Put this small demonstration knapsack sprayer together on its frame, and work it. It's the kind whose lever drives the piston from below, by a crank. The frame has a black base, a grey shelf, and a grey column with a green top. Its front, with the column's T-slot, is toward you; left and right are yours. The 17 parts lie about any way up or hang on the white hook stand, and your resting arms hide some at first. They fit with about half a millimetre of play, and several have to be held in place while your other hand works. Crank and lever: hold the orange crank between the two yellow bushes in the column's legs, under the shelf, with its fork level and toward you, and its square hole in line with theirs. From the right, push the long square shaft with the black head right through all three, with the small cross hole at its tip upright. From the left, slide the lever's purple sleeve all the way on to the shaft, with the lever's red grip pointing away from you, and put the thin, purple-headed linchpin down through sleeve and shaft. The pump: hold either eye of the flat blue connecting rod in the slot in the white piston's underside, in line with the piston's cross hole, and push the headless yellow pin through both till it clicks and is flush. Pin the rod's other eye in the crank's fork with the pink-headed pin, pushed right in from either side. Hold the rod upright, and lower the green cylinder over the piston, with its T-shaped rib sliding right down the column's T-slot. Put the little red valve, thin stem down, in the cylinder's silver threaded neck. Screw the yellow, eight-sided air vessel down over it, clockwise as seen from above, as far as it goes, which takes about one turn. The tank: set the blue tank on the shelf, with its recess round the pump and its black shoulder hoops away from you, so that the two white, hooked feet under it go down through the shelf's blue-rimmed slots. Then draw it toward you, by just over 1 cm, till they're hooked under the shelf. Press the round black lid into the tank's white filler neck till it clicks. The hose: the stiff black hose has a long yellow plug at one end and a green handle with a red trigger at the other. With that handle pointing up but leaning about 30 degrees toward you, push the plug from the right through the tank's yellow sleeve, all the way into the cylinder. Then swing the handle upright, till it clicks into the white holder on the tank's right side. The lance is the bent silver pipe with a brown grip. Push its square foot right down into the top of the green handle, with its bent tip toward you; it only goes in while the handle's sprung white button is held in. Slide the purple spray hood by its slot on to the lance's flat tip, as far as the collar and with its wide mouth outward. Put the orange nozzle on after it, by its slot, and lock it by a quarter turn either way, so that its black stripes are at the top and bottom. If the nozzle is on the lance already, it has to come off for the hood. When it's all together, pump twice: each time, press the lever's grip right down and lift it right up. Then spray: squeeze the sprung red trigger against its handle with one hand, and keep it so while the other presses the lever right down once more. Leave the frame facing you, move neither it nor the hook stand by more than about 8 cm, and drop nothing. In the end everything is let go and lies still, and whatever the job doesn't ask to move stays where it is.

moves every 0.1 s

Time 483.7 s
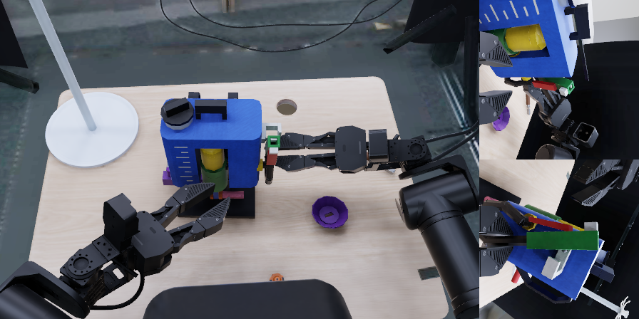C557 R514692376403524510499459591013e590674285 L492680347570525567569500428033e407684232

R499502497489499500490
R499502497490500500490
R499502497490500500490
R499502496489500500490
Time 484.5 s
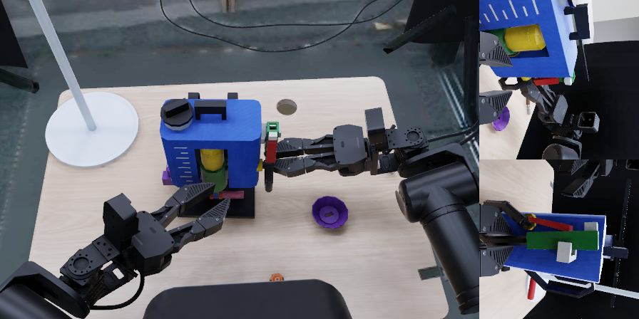C557 R514695373403526501499492600013e592672285 L492680347570525567569500428033e407684232

R500501496489500500490
R500501496489500500490
R500500498494500500490
hold
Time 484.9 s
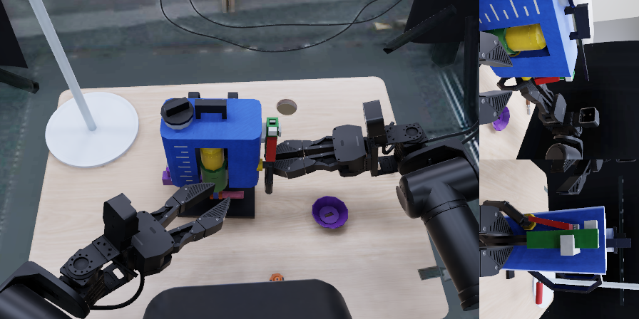C557 R514695373403526499499503600013e593672286 L492680347570525567569500428033e407684232

hold
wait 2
R499500499500499501514
R499500499500499501510
R500500499500500500508
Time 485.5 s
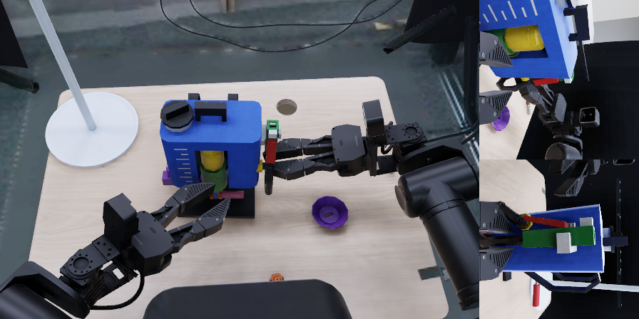C557 R513694372403524497498503600020e593672286 L492680347570525567569500428033e407684232

R502503501
R502503500
R502503501
R503503501
R517500501
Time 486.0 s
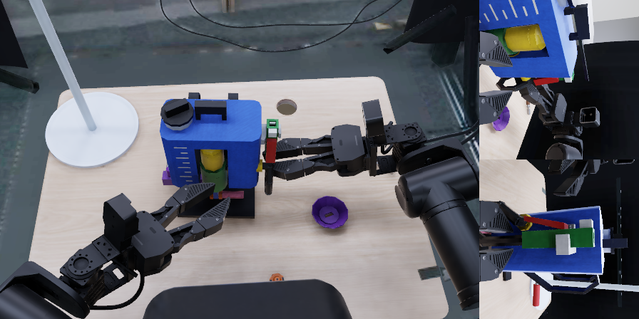C557 R514694372403524497498503600022e594671286 L492680347570525567569500428033e407684232

R532496501
R547501506498506493510
R553508508497511488510
R557513508496514483508
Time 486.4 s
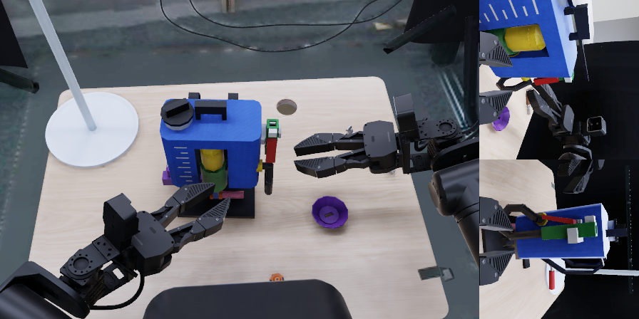C557 R528693374405532503505506600028e601668283 L492680347570525567569500428033e407684232

R558517508494515481500
R558517508494515480500
R557517509495515481500e521486488
R557516509495515481500e516487491
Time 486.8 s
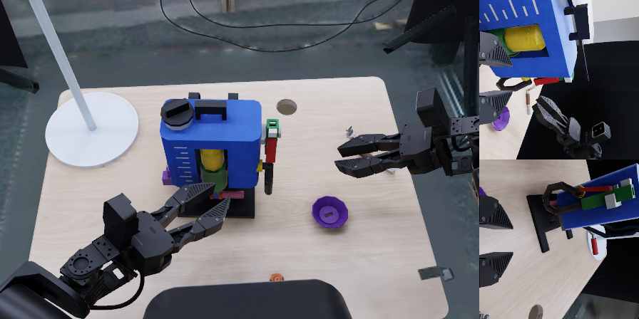C557 R550700377419556519528509595031e613661277 L492680347570525567569500428033e407684232

R557516509494516481500
R558514509494516480500
R558514509495515481500
R557513510495515481500
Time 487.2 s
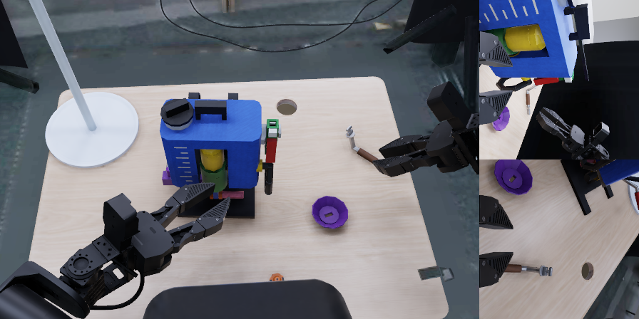C557 R575707381446579529554506584031e618655277 L492680347570525567569500428033e407684232

R558514510494515481500
R534507507497509488500
R513501503500503496500
R504501500
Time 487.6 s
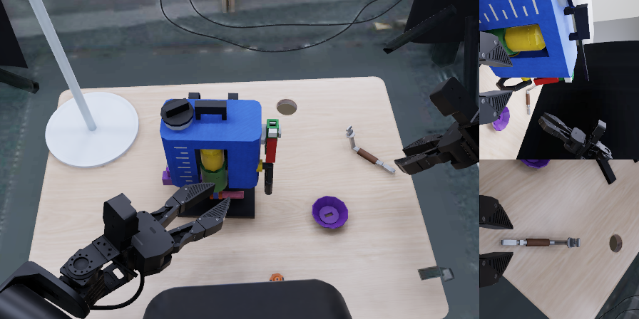C557 R585709383459586531562502578031e619652279 L492680347570525567569500428033e407684232

R505501501
R505501501
R505501501
R505501501
R505501501
R505501501
R504500501
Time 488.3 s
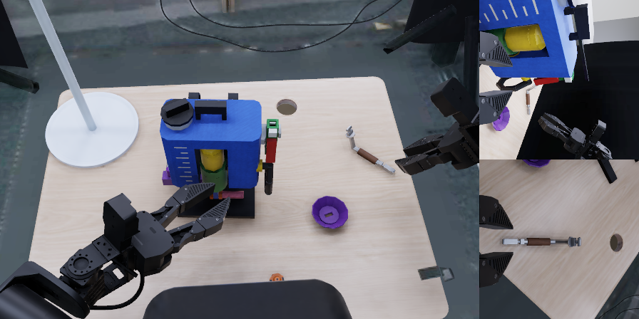C557 R586709383459586531562501578031e619652279 L492680347570525567569500428033e407684232

R503500500
hold
hold
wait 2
R496511504
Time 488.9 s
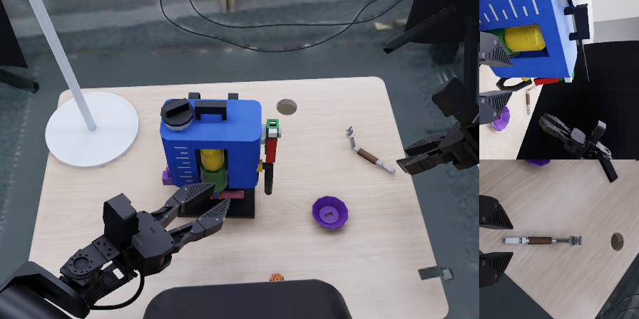C557 R586709383460586531562501578031e619652279 L492680347570525567569500428033e407684232

R493521506
R490522504
R492517504
R493513505
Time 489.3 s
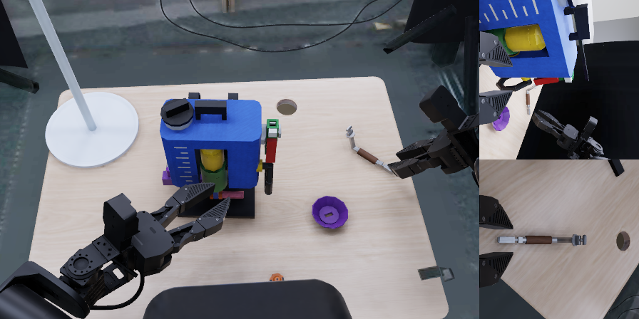C557 R584717386460586531563501578031e616655280 L492680347570525567569500428033e407684232

R494513504499501500500
R495510503
R496507502
R497506502
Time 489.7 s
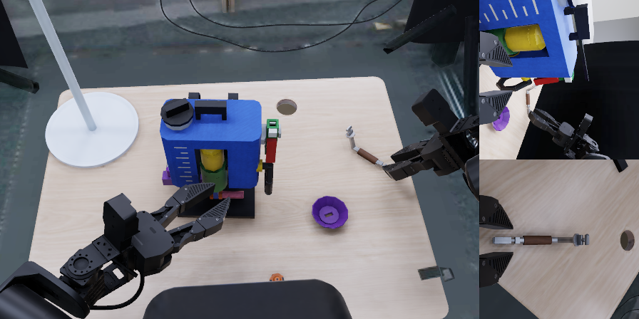C557 R582721387460586531563501577031e614657282 L492680347570525567569500428033e407684232

R496506503
R495507503
R495507503
R497505502
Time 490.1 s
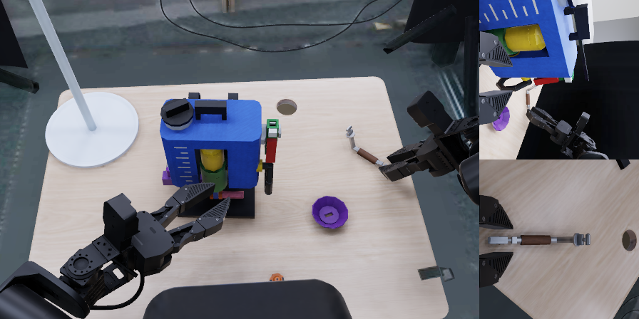C557 R581723387460586531563501577031e612658282 L492680347570525567569500428033e407684232

R498502501500500500468
R499500501500500500468
R499500500500500500477
R499500500500500500490
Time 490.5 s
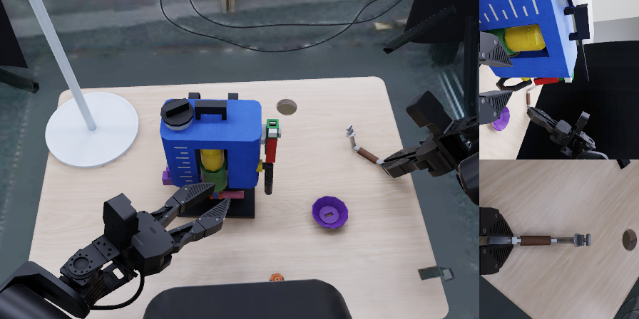C557 R581723388461586531563501577010e612658283 L492680347570525567569500428033e407684231

R499501500500500500490
R499500500500500500490
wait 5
R499485500 L496492488495499492505
R499470500 L492485477490499485505
R496458500503499501490 L488482473489498483500
R493456497504499502490 L487482474489497484500
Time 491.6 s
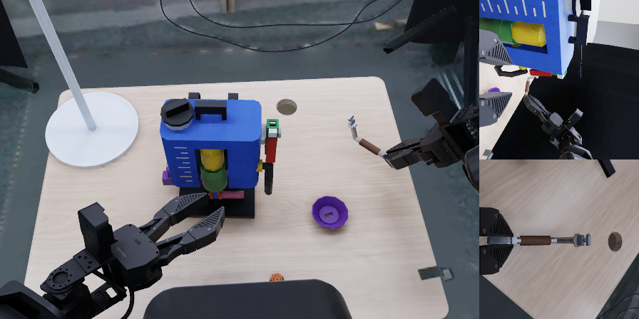C557 R580712387460586532563501577010e615656282 L490674338573519565568476430037e411683221

R480461485506497504490 L488483473489497484500
R469465477509496506490 L487482473489498484500
R463470470510496507490 L487483472488498483500
R463471468510496508490 L486483473489497484500
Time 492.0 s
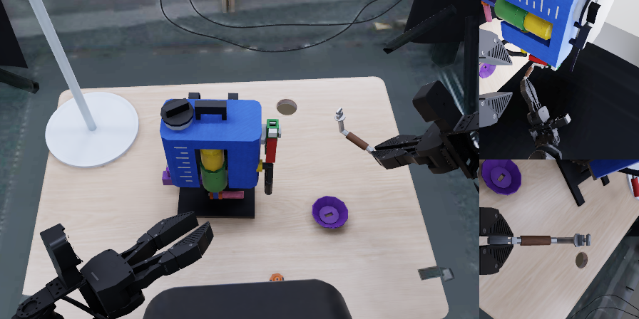C557 R567697378451577541560496580010e617658272 L486667326576511564560449438037e418681208

R461471468510496508490 L491492485493498491500e499486478
R461471469511496508490e489525466 L496499496e487490493
R460472468511496509490e485527465 L499502500
R459473467511496509490
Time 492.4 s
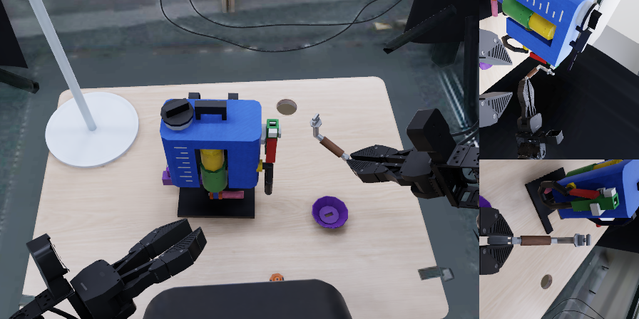C557 R553687368441565548556491582010e615666260 L484665324576510565558444441037e417677203

R458477467511496509490
R456480466511496509490
R456487464511496509490 Le491495500
R454490463512495510490 Le490495500
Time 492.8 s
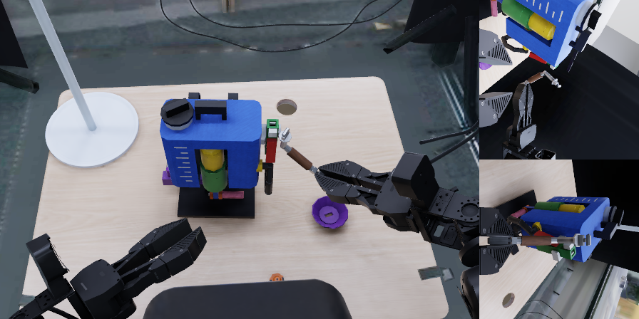C557 R534677353430546555553481583010e606674241 L484665324576510565558444441037e415677203

R453498461511495510490
R453502461511495510490
R452504460510495510490
R452506460510495510490
